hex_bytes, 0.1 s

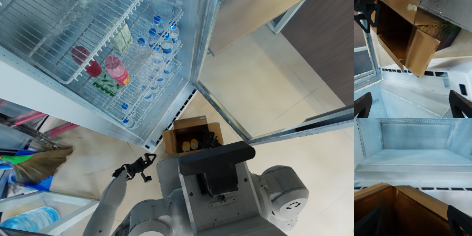R 154 1309 151, -82 -1 57, 57 -1 82, 76. L -154 1216 1, 62 67 39, -56 74 -37, 89. Camera 1746, 0 98 20, 100 0 0

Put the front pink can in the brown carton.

80B80480580080080026E800800800800800800036
